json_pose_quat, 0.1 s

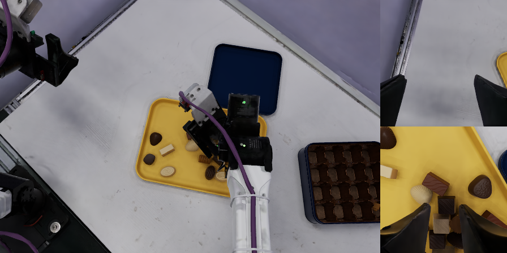R 402 105 50, 0 65 -76, 100 -3 -2, 36. L 293 421 223, 84 17 -51, 20 -98 0, 86. Camera 247 -6 762, 19 20 -96, 68 -73 -2
{"right": {"position": [0.402, 0.105, 0.050], "rotation": [0.249, -0.677, -0.649, -0.241], "gripper": 0.036}, "left": {"position": [0.293, 0.421, 0.223], "rotation": [0.049, -0.865, -0.089, -0.491], "gripper": 0.086}}

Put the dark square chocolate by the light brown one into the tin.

{"right": {"position": [0.404, 0.106, 0.040], "rotation": [0.248, -0.676, -0.649, -0.246]}, "left": {"rotation": [0.049, -0.865, -0.088, -0.491]}}
